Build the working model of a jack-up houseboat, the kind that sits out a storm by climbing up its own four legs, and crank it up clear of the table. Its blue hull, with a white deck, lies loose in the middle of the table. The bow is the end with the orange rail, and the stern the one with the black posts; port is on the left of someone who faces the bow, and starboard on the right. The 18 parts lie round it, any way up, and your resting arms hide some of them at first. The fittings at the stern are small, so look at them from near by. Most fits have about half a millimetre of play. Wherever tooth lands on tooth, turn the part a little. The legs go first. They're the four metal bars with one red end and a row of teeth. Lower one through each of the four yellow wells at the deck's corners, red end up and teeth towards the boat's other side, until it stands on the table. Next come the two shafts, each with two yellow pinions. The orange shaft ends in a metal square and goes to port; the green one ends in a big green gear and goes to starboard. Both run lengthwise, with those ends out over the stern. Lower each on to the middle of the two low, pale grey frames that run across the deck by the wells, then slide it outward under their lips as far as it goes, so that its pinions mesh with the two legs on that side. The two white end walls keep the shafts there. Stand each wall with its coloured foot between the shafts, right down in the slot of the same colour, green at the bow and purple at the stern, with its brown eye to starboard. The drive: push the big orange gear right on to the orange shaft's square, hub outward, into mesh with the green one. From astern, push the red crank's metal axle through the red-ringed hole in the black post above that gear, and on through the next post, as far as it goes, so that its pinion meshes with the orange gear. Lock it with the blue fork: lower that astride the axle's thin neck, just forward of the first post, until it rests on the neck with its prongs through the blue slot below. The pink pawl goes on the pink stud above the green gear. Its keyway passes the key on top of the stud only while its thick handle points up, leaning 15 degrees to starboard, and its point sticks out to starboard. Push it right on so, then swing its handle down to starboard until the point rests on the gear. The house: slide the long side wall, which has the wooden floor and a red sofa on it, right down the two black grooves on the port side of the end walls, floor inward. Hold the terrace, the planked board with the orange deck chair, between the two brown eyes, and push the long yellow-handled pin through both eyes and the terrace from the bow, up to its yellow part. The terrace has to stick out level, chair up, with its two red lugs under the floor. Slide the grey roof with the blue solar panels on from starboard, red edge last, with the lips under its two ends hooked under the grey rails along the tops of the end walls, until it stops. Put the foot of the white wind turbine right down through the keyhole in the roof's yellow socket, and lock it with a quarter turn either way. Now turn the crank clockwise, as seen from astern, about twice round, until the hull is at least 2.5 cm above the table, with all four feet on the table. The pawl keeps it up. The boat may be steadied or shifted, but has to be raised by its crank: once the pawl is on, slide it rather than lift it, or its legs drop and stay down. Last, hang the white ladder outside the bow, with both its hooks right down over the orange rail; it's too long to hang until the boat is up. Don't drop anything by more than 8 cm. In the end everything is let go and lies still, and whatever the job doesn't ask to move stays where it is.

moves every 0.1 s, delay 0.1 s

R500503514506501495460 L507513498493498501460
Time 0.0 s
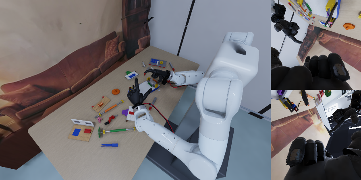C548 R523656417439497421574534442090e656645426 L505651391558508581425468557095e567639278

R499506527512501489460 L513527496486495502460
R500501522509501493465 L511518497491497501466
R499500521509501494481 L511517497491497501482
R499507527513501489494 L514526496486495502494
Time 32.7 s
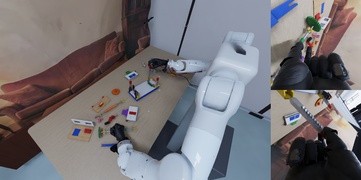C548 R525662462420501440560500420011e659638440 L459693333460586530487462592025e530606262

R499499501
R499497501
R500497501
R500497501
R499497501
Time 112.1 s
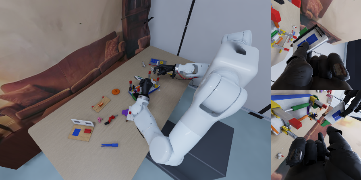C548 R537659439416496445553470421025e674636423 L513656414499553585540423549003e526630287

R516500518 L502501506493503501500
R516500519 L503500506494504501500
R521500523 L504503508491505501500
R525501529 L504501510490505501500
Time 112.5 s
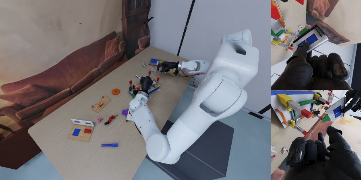C548 R547658449416496445553470421025e680630426 L515657418505565576545431556003e523628288

R516502519 L503500506494503501500
R516501519 L503500506494503501500
R521500523 L505503507490505501500
R525501529 L504500510490505501500
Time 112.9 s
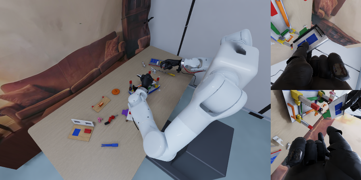C548 R554658458417496445553470421025e684625427 L516658420509574567549439562003e519627291

R517502519 L503499508494503501500
R507502508 L505501509492505501500
L507504513486507501500
L507501517485508501500
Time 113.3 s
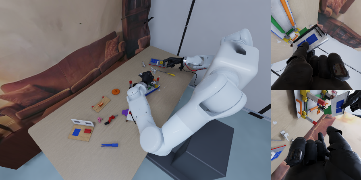C548 R559659463416497446553470420025e686622428 L519659424512582556554447566003e516625296

L507501517485508501500
L506502516484508501500
L506502517484508502500
L506502517484508502500
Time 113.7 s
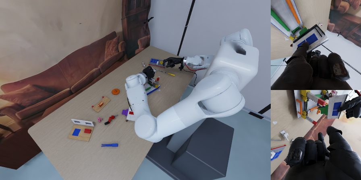C548 R559659463416497445553470420025e686622428 L522660430517593533563464569003e511623309

L507502517484508501500
L506503517485508501500
L506503517485508501500
L506504517484508502500
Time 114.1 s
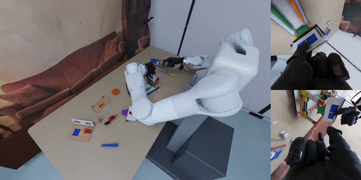C548 R559659463416497445553470420025e686622428 L527662437519598505573483566003e507617330

L506504517483508502500e497465553
L507508517486506501500e501465550
L503513515489505503500
L503513512491504502500
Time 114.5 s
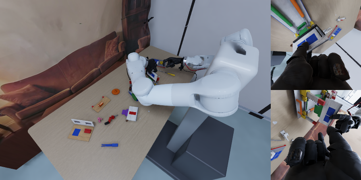C548 R559659463416497445553470420025e686622428 L531665444517597483580497560003e508607348

L501507508495501501500
L498508503
L498511501e500492505
L501511501e500491506
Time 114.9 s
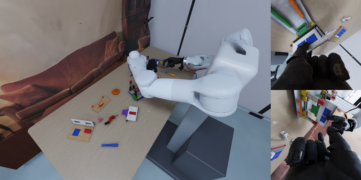C548 R559659463416497445553470420025e686622428 L532667447517596480580498560003e511604355

L497511499
L498509500
L500508501
L501508500
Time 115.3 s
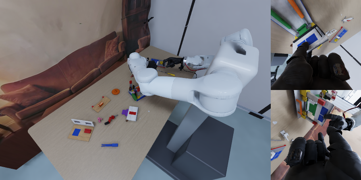C548 R559659463416497445553470420025e686622428 L531670447515597479580500559003e511602357

L500507499e501495504
L500504499e500494503
L497502499
L498501500
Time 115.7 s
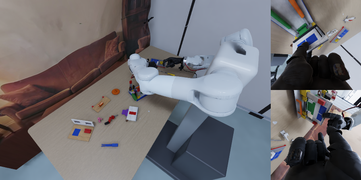C548 R559659463416497445553470420025e686622428 L532672447516596479581500559003e511602358

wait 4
L500502500
L500504500501500499500
L500504500
L500505499
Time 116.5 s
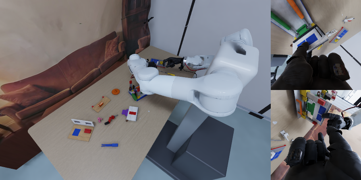C548 R559659463416497445553470420025e686622428 L531673447516597480580499560003e512602358

L501505499
L501505499
L501505499e501495503
L501505500e501495504
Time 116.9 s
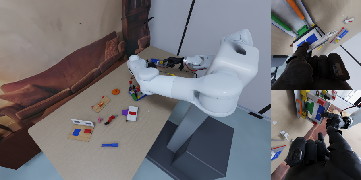C548 R559659463416497445553470420025e686622428 L532675447517596480580498560003e512602359

L499505498
L499502499
hold
hold
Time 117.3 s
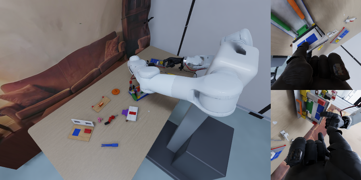C548 R559659463416497445553470420025e686622428 L532676447516597480580499559003e513602360

L499506499501500499500
L499510500
L500509499
L501507499500499499500
L501507499
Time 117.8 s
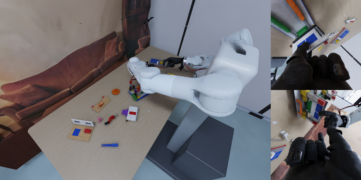C548 R559659463416497445553470420025e686622428 L531678447517597481580497560003e514603360

L501506499
L501505500
L501506500
L501507499
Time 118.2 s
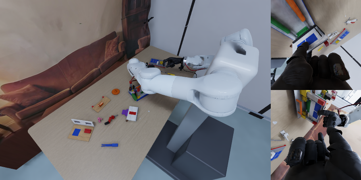C548 R559659463416497445553470420025e686622428 L531680447518597482580496560003e514604361

L501508498
L500508498
L499507497
L499507497
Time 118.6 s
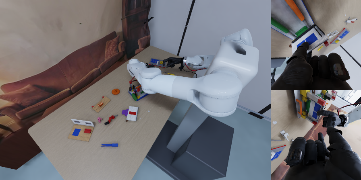C548 R559659463416497445553470420025e686622428 L532680448519596482580495560003e515604361

L499507497
L499507497
L499507497
L499507497
L499507497
L499507497
L499507497
L499507497
L499507497
L499507497
L499506497500500502500
L499504496501500503500
L499503496501500503500
L500501496501501502500
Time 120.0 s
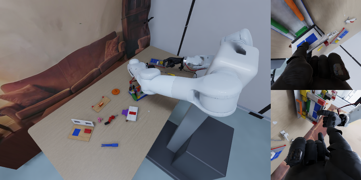C548 R559659463416497445553470420025e686622428 L532681448517597484580496560003e514604360

L500501498
L499502499
L499503499
L499504499
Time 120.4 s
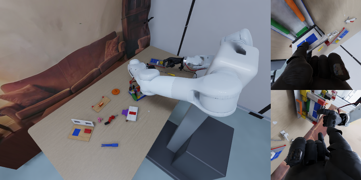C548 R559659463416497445553470420025e686622428 L532681447516597484580496559003e513604359

L499504499
L500504499
L500504499
L500503499
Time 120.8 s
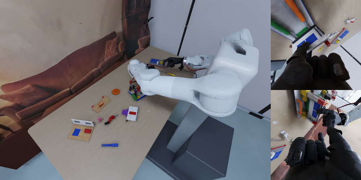C548 R559659463416497445553470420025e686622428 L531682447516597484580496559003e513605359

hold
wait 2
L500501500
L500500500
L500500500500500500516
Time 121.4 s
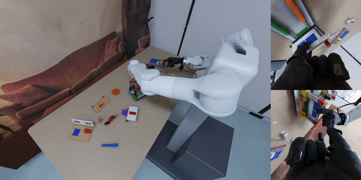C548 R559659463416497445553470420025e686622428 L531682447516597484580496559003e514605359

L500500500500500500516
L500500500500500500509
hold
hold
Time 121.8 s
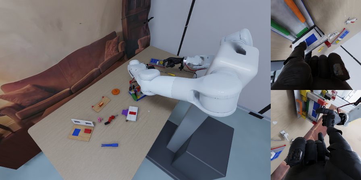C548 R559659463416497445553470420026e687621428 L531682447516597484580497559013e513604359

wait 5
R507505491507497497500 L501487505
R515510481514493495500 L502474509
R516510479514493495500 L497464507501498499515
R513510482513494495500 L491464501501495498515
R509507488510495497500 L490473499501496498507
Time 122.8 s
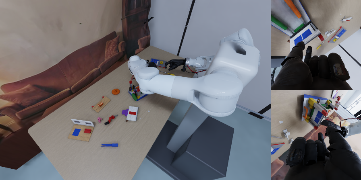C548 R564663457421513439558481421026e690618428 L531673449518597484579496561023e511601357

R507507489510495497500 L484480495501493496500
R507509488513494496500 L476483490500488494500
R505506490509496497500 L476488490500489495500e486492478
R504507489510495496500 L481491487500489494500e486493475
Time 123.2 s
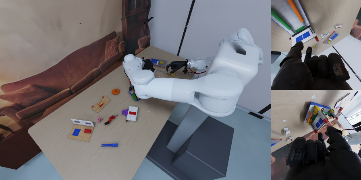C548 R567666452427527437563491423026e692614428 L523664446526596487570490571027e505599348

R505510487515493495500 L476492482499486494500
R505511486516493495500 L471494477500483493500
R504512486515493494500 L477495478501484492500
R503511486516492494500 L480497477500484491500
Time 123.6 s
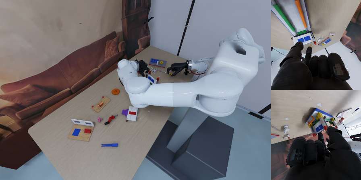C548 R569671447438549439571503430026e692612429 L512661437539592495549484586027e499599332

R502510486516492495500 L479498476500484491500
R501511487515492495500 L479500475500484492500
R501511487515492495500 L480502475500484492500e499499463
R500511489516493495500 L482503475500484492500
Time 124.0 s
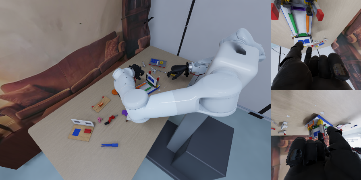C548 R570676442449568447579513441026e692610432 L503660428550586507524478595027e498601316

R498511489516493495500 L482505473499484492500
R497510489515492495500 L483506472499484491500
R497510489515492495500 L483506473500483492500
R496510490516492495500 L484507472500483492500
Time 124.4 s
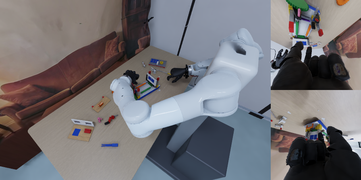C548 R570681439459581459586519452026e691611435 L496662418557580518500478598027e499600304

R495510490516492495500 L485508472499484491500
R494510491516492495500 L485509472499484492500
R494510492516492495500 L486509471500484492500
R493510493515493495500 L487511470500484491500e513502472
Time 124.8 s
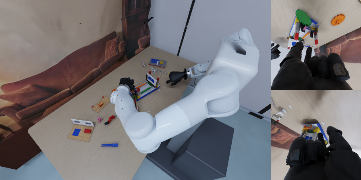C548 R569686436471593477592521468026e688614438 L489666407560573532474480594027e503600291

R492510493515493495500 L487512470500484492500e513502474
R491511493516493495500 L488513470499483492500
R491511493516492495500 L488513470499483491500
R490511494515492495500 L490514470500484492500
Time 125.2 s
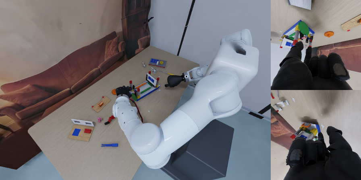C548 R566691433481598501597519486026e683621438 L483671393559565549446486583027e508599280

R489511496515493495500 L490516469500484492500
R492507497508496497500 L496512480499491495500
R492506496508496497500 L496512480499491495500
R489509499513494496500 L493514475500487493500
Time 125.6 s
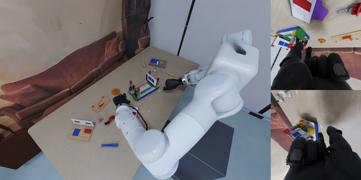C548 R564695433486598515599514495026e679626437 L480675384555560558433491573027e511598275

R491507496508496498500 L495514478499491495500
R489506499509496498500 L497514479499491495500
R486509501513494496500 L494516475500487494500
R487507501509496497500 L497516477499490495500
